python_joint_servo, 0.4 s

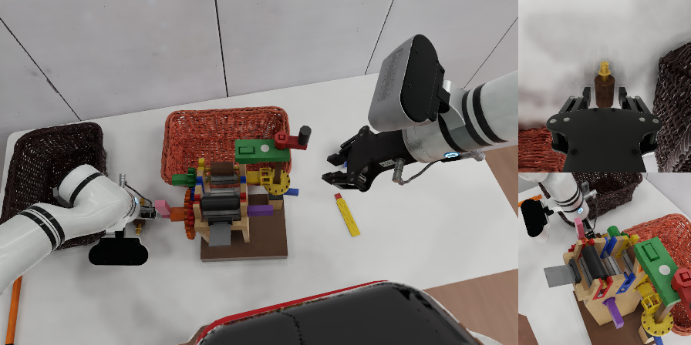R joints 45 77 -78 -118 -93 -106 186, 318 -120 339, 27 46 -85, 86 -51 0, 25. L joints -54 -90 148 59 120 54 -37, 439 247 30, 27 7 -96, 20 97 13, 39. Camera 112 38 792, 44 -10 -89, -21 -98 0
right.servo_j([0.779, 1.337, -1.365, -2.062, -1.619, -1.843, 3.252])
right.gripper.move(0.025)
left.servo_j([-0.944, -1.565, 2.579, 1.038, 2.087, 0.939, -0.653])
left.gripper.move(0.039)

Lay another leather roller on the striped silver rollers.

right.gripper.move(0.026)
left.servo_j([-0.940, -1.584, 2.577, 1.002, 2.081, 0.919, -0.638])
left.gripper.move(0.000)
